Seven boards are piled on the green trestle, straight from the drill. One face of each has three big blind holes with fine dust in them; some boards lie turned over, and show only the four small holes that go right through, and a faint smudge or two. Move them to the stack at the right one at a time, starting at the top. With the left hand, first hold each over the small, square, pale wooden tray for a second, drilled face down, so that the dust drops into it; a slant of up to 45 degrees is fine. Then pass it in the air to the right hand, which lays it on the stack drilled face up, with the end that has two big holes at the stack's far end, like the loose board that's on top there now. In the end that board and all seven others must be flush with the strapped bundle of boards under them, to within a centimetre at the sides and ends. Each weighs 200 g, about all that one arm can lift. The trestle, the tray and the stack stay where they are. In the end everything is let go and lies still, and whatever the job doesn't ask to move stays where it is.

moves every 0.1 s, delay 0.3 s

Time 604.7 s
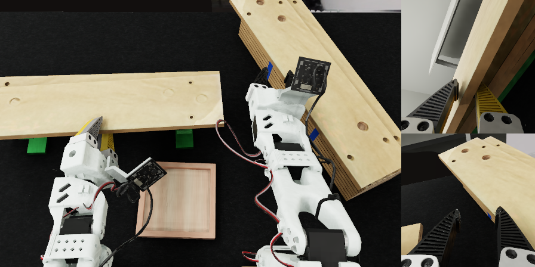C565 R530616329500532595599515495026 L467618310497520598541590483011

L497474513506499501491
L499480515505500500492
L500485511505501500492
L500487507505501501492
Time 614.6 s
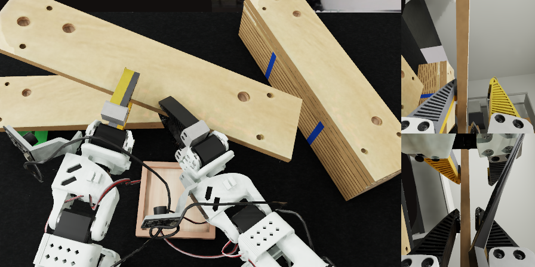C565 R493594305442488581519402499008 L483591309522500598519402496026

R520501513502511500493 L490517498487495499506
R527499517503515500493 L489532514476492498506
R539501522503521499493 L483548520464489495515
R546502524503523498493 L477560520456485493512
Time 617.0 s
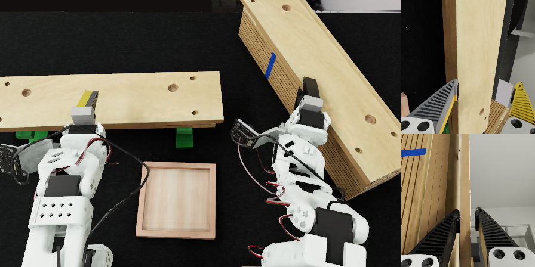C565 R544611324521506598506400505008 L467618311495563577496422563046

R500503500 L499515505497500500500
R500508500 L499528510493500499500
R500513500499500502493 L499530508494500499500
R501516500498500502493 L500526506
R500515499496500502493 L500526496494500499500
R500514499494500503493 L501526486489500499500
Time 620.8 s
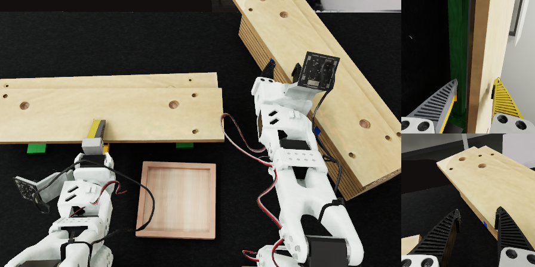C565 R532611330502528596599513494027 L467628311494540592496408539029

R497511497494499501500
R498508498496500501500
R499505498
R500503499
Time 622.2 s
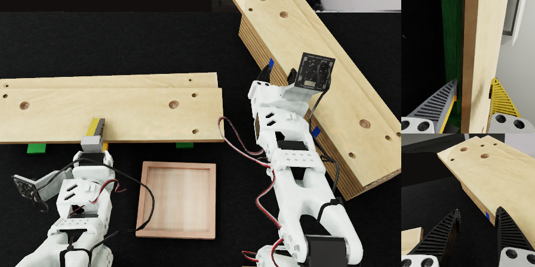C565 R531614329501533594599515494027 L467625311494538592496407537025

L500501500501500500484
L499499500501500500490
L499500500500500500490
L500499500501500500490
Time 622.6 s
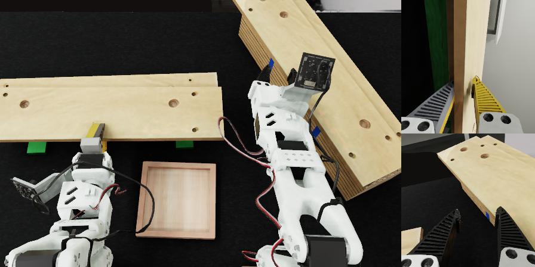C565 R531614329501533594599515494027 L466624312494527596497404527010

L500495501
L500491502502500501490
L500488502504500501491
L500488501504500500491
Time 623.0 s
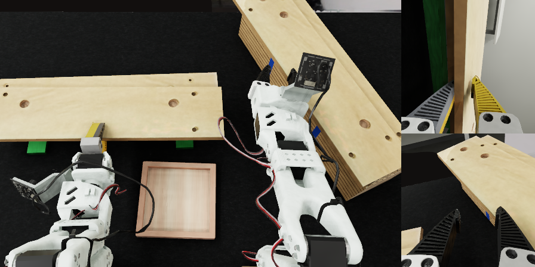C565 R531614329501533594599515494027 L466623312494526596497404526010

L500482503511500501492
L500475506518500502492
L499476510516500501492
L499478513512500501492
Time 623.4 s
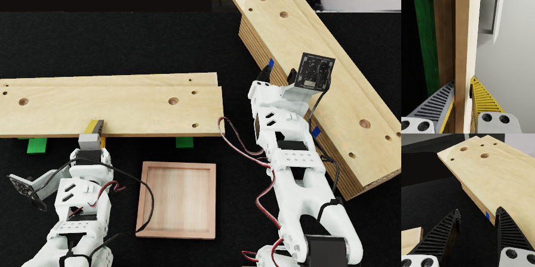C565 R531614329501533594599515494027 L466620312493524597497403523008

L500480512510500501493
L500483510508500501493
L500488506506500501493
L500490503505500501493
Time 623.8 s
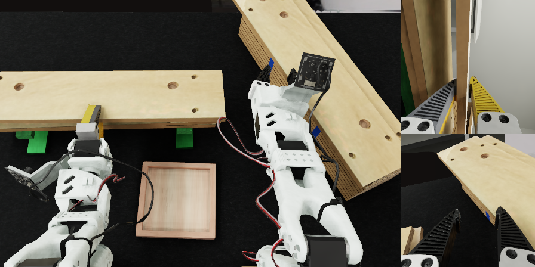C565 R531614329501533594599515494027 L466615316493510599498401510008

L500492502504500500493
L500492501504500500493
L500492501504500501493
L500492502504500501493
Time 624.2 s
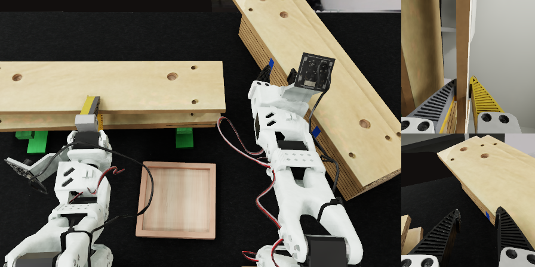C565 R531614329501533594599515494027 L466613317493508599498400508008

L500492502504500500493
L500495501503500500493
L500498500
L500497500
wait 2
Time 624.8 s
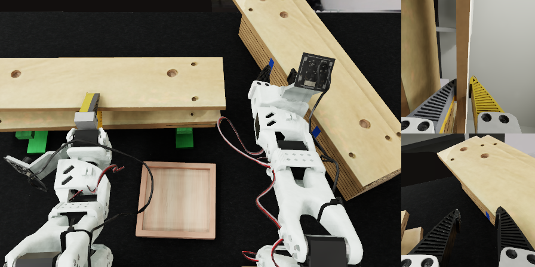C565 R531614329501533594599515494027 L466612318493505600498400505008

L503494501502501505493
R500501499 L506490502502502510493
L514477502504505521493
L520468502506506529493
L529456495511508535493
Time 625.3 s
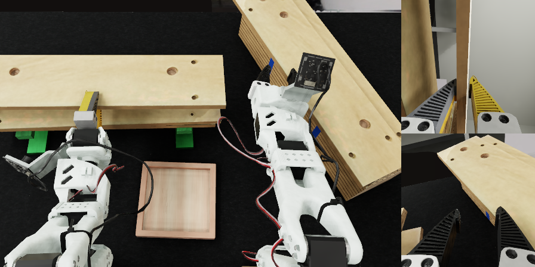C565 R531614329501533594599515494027 L466610318493503600501400503008

L532451489512508540493
R500503499499500500500 L530452480514507542493
R501507499497500500500 L527455473516505543493
R501511498495501500500 L523465468515504543493
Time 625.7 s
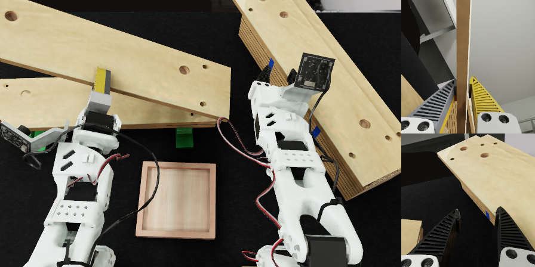C565 R531614329501533594599515494027 L475596318505493600545411491008

R502514497493501501500 L520472465515503543493
R506509500495502501500 L515485467513502543493
R509504503498503500500 L512495469512502543493
R511500505500504500500 L510508473508503544493
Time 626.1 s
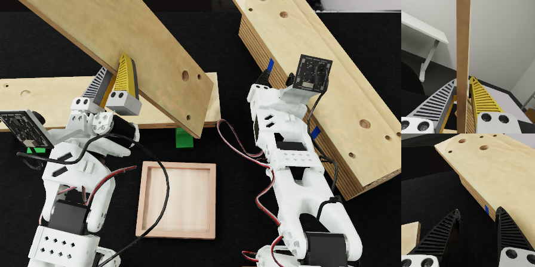C565 R531617328501537593599515493027 L485579308524481595587461471008

R511499505501504500500 L509516475506505545493
R513499505500504500500 L507523477505506545493
R514499505500505500500 L505525478506509544493
R515499504501505500500 L502523482506509538493
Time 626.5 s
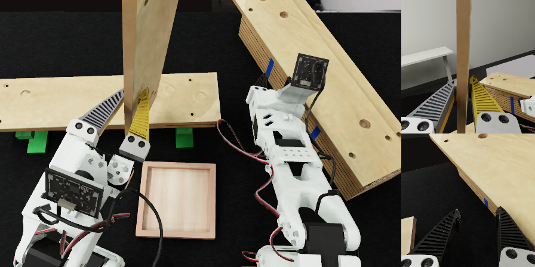C565 R531619329501541591599515492027 L489577297538486591591521465008

R515499504501505500500 L501520484506510533493
R515498504501505500500 L501513489504508522493
R515498505501505500500 L501508493503506513493
R511498503501504500500 L500505496501503506493
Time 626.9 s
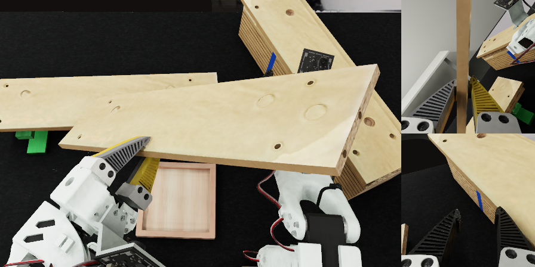C565 R533619331503542591598515490026 L491587288552507585555573460008

R509499501 L501503498
R507499500 L501502499
R507498500 L501502500
R507498500 L501503500
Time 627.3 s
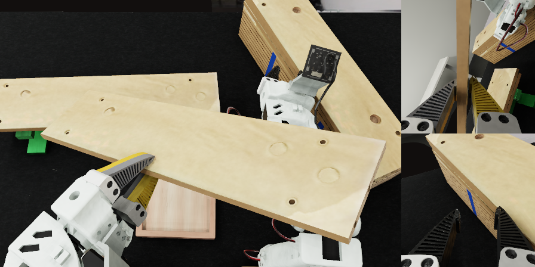C565 R536619332507541591598515486026 L491590284557514581535585461008

R507499500 L501503500
R506499500 L501502500
R503499500
hold
hold
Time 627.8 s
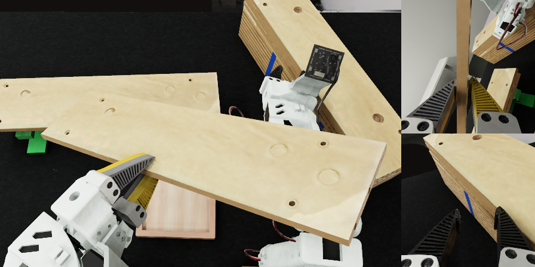C565 R537619332508541591598515485026 L491590284557514581534585461008

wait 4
R496499497500499500500 L499497502501498497493
R493499493499497500500 L498492504502496493493
R484493490501490490500 L497487508502493488493
R475487489504483481500 L496484511501492484493
R468480489509478474500 L495483514500491482493
R462477487512475470500 L494481515500491480493
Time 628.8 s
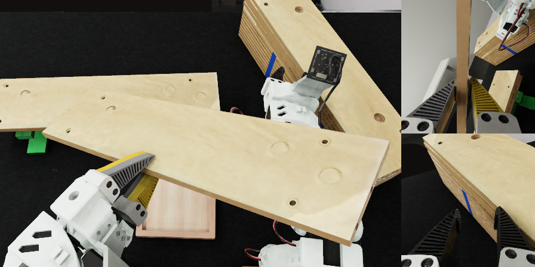C565 R537618331508541591598513485026 L491588285556511582538584463008

R459473484517475469500 L494481517499491477493
R458472482521475469500 L494480518499492476493
R458472478523477472500 L493482519498493473493
R459471474525479475500 L493484520498494471493
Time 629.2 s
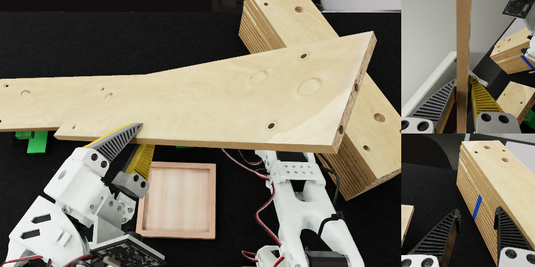C565 R528611325497529596596475510026 L490582291546499589564570468008

R460471471527480480500 L493487522496496469493
R463474470527482485500 L494492523493498466493
R467478469526483489500 L495497523492500463493
R470480468524484492500 L495500523491502461493
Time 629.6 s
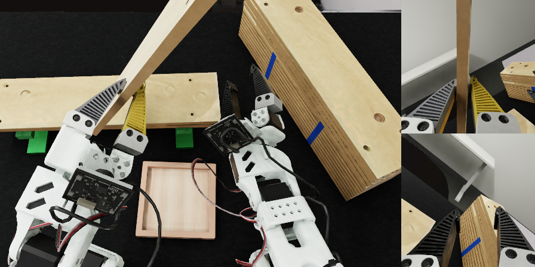C565 R515600317476502597573435519026 L488576299534488593589537472008

R473485471520486492500 L497509523487503459493
R477489474518488493500 L499517523484505458493
R481498481512491492500 L501519518484506458493
R483504486508494490500 L503519514484506458493
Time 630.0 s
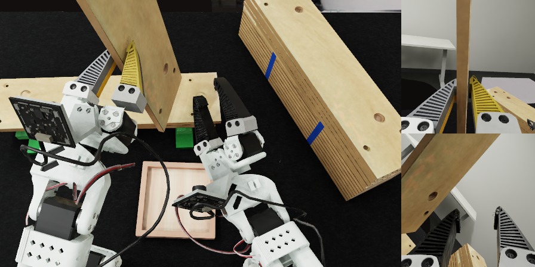C565 R504591306456475587559419507026 L486575309526485595593479471008

R486508492505496488500 L505518509485506462493
R489511497502499487500 L507518505485506465493
R493513502501501487500 L508514501488506472493
R497513505500503488500 L507510499492505479493
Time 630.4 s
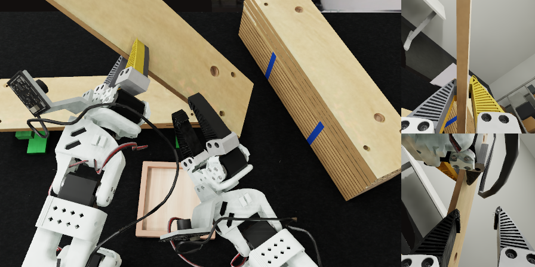C565 R498589301447468578548412497026 L487583316525495597560422481008

R503510508499506490500 L503504499497502489493
R507509511498507491500 L501501499500501497493
R504504507500505495500
R500502501
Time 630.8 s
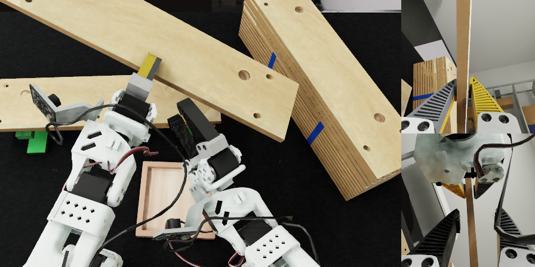C565 R497594302445478581532405496026 L490589316529502596527404493008

R498500498
R498499498
R498500498
R498500498
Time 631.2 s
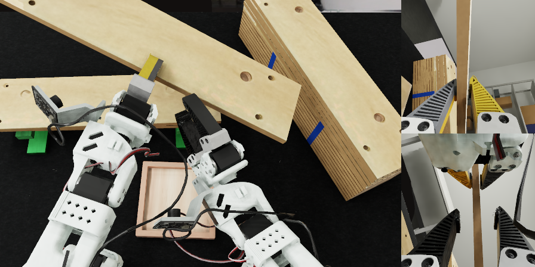C565 R498596305449483584527404497026 L491589316530502595526404494008

R498499498
R498500499
hold
hold
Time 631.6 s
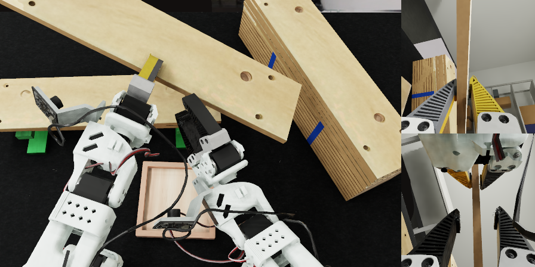C565 R498596305449483584526404496026 L491589316530501595526404493008

hold
hold
R500499503
R500498506499501500500
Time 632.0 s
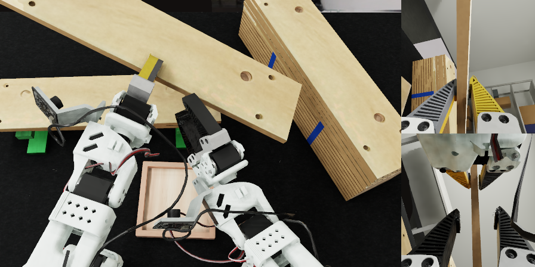C565 R499596305449482584526404495026 L491589316530501595525403493008

R500499511499502500500
R500501515499503501500
R501500517498504501500
R502499517498504500500
R503495510499503501485
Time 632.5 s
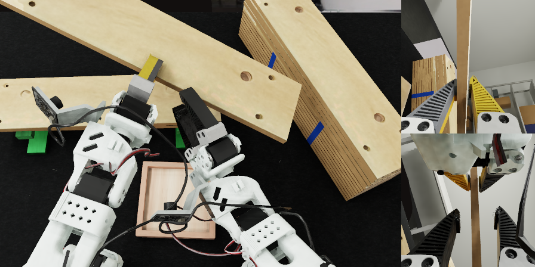C565 R498595307450482584526404495026 L491589316530501595525403493008

R503493504499502501485
R503495501499501501480
R502498501499501501487
R501502501498501500493
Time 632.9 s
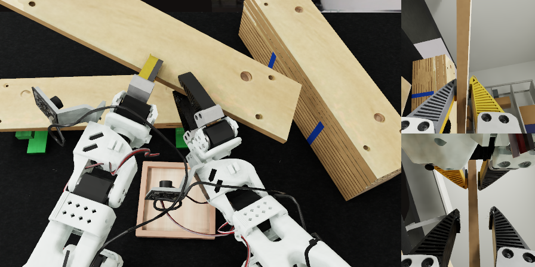C565 R498594312453483586526403495017 L491589316530501595525403494008

R502502501499501500493
R502502501499501500493
R501501501
hold
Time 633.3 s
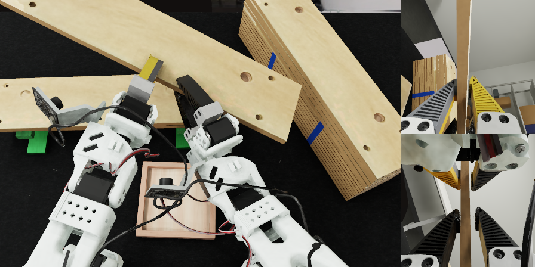C565 R498593312453482587526404494008 L491590316530502595525403494008

R501501501
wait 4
R501499500 L499502501499500500514
R501497501501500501493 L499505501498500500511
R501495500 L499509500497499501518
R501493499503500502493 L498512499497499501511
R501495500503500502493 L494510494498498501507
R501495500503500502493 L491507489498498500500
R506496503502503501493 L490506487497497501500
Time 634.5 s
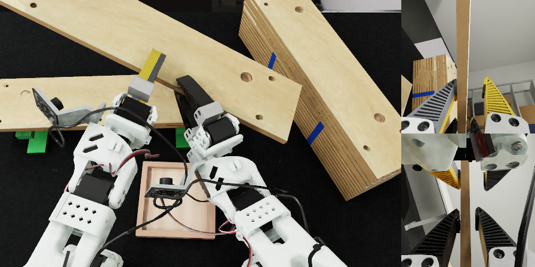C565 R498593312453484587525403496008 L490590316530501595525403493023

R511497505502506500493 L490506486497497501500
R525502511502513498493 L491512495496496511500
R535500514503517497493 L494522505493495522500
R548503516502523495493 L493527509492494534508
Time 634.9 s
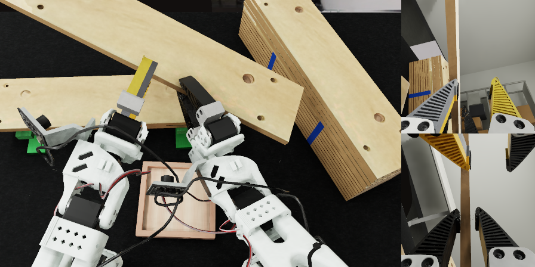C565 R500595313456488589523403498008 L488587310528494596523404487027

R554503514502525494493 L491528510492494541508
R557505510501526493493 L489530509490495544511
R558505506500525493493 L488530508490497545507
R551503502501522494493 L488529507489499545510
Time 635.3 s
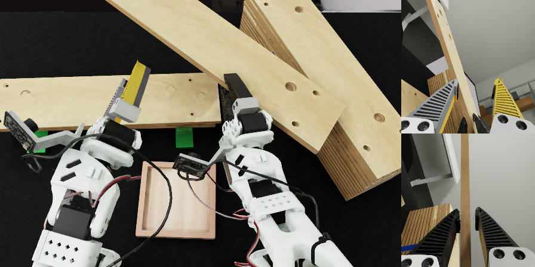C565 R513601319476496597517401500008 L485588309524496597548413485030

R544501499502518495493 L487530506488501545507
R528495499504512496493 L486530504487502545510
R517491501506507496493 L485531503486504544507
R506489502507502497493 L485531502485506543510
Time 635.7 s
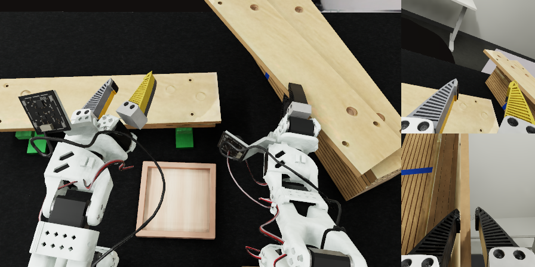C565 R539610320515510598509401508008 L480595312514514598595469490043

R501488502506500497493 L484532501483507542507
R499488502506500497493 L483531499482509542500
R499488502507500497493 L483532498481511541500
R499487502507500497493 L485531499481510534500
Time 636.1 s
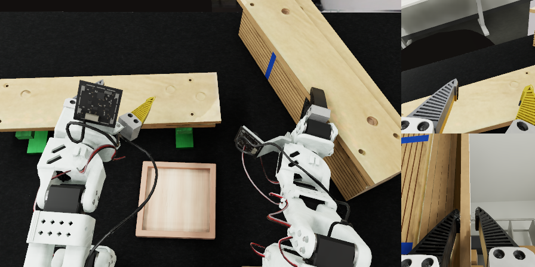C565 R546611320525510596508401508008 L475602314506529596593533484055

R499487502506500497493 L486531499481509528500
R500489502505500498493 L489527499485507519500
R500491501505500499493 L492524499487504511500
R499493501504500499493 L495518498490501505500
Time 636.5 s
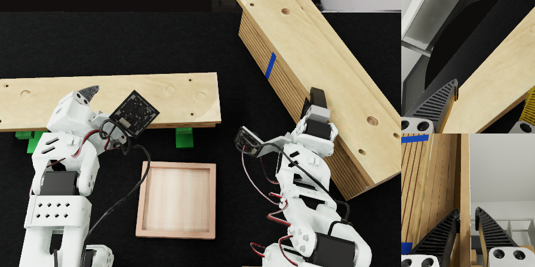C565 R546611320525509596507401508008 L469610315499544590558574465057

R499496501 L498514497493500501500
R499497500 L498512497494500500500
L498513496493500500500
L498513496493500500500
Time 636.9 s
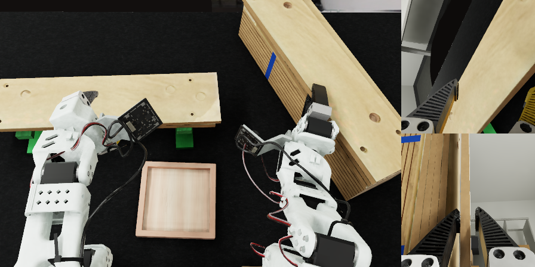C565 R546609320525506597506400504008 L467614315497551586545578456057

L498513496493500500500
L499510497494500500500
L500506498496500500500
L500504499
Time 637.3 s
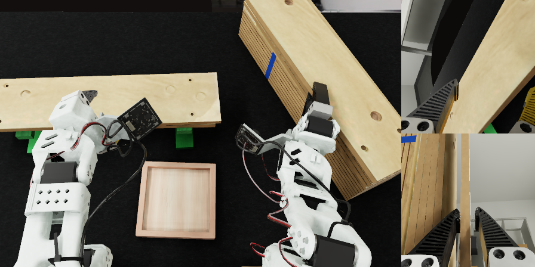C565 R546609320525504597506400503008 L466614315497551586545578456057

L500503499
L500502499
hold
hold
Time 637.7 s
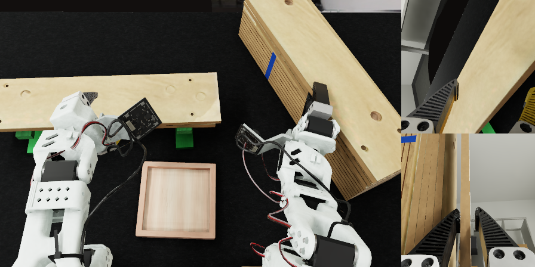C565 R546609320525504597506400503008 L466615315496553585545577454057

hold
R500506501499500501493 L499515506497500500500
R500511501 L499529513496500500500
R501514501498500502493 L499530511497500500500
R501514501498500502493 L500527506497500500500
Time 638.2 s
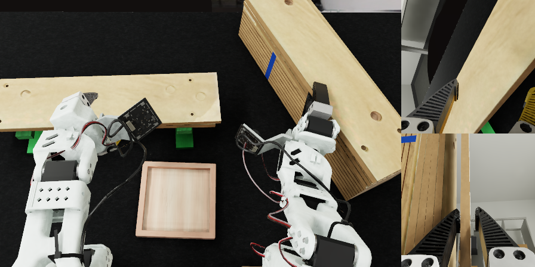C565 R546609320525504597506400503008 L466617315496554584545576453057

R500514500496500502493 L500523497494500499500
R499514500494500503493 L501521490490500499500
R500514500493500503515 L501519487490500499500
R500516499492500502515 L502523484488500499500
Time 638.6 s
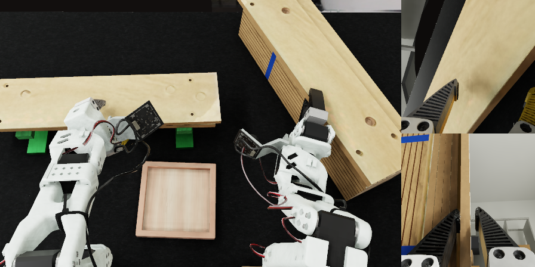C565 R546613320525506597506400504008 L466628319497560580545573448057

R500519499489500503534 L501521486489500499500
R500521500487500504526 L501519487489500499500
R499522500488500504533 L501518487490500499500
R499524498486500504522 L501519487490500499500
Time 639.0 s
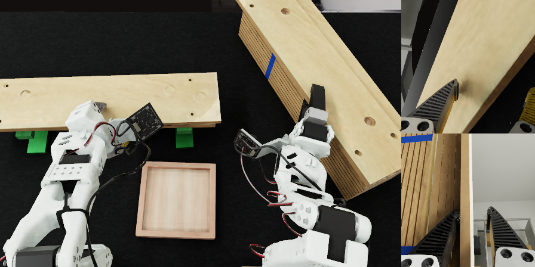C565 R546614321525508597507400506024 L466629319497560580545572448057

R499523498487500504520 L502518487490500499500
R500521497489500504511 L501518487490500499500
R497518497490499504506 L501514485495500500500
R494516498491498504500 L501511483499500500500
